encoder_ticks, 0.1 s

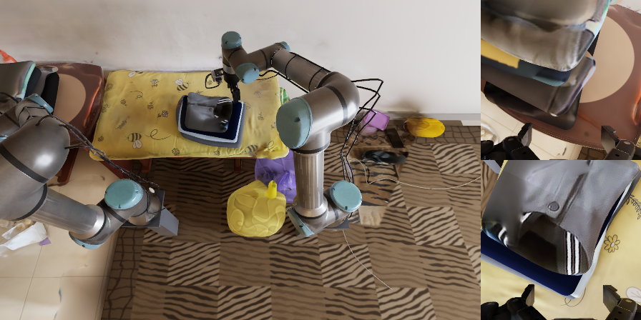R joints 118 -64 87 -113 -90 99, 515 19 203, 1 1 -100, 95 31 1, 88. L joints 140 -90 118 -142 -100 202, 279 872 271, 38 18 -91, 44 -90 0, 87. Camera -277 -23 1168, 42 0 -91, 1 -100 0
3386,1320,3032,764,1025,3178,88,3645,1027,3394,438,913,4347,87

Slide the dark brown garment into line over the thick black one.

3386,1320,3032,764,1025,3178,87,3651,1036,3388,439,905,4368,87
